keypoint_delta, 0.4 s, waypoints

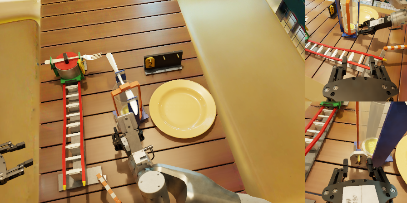R -87 726 318, -36 46 81, 91 0 41, 38. L -306 598 196, 76 37 54, 58 0 -82, 43. Camera 809, 0 87 50, 100 0 0

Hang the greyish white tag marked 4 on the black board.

R498501503506498504498498500 L501500500502500496496500504
